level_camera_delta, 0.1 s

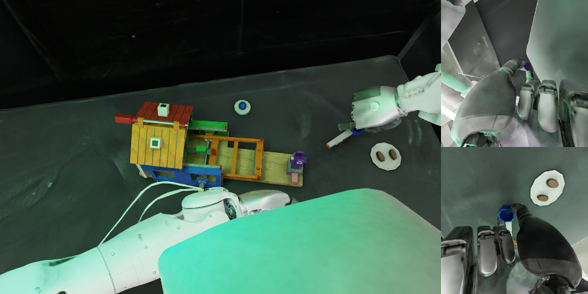R 348 747 400, 10 95 28, 97 -3 -23, 34, tips -48 -73 199, -46 -118 200, -25 -78 97, -5 -81 92, 14 -86 82. L 175 704 125, 74 43 -51, 40 32 86, 13, tips -43 83 192, -43 105 193, -27 76 99, -5 78 94, 13 84 84. Camera 799, 0 91 42, 100 0 0

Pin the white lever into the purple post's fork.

R500500500500500500483t500500500m500500500 L509485503480489489487l500500500
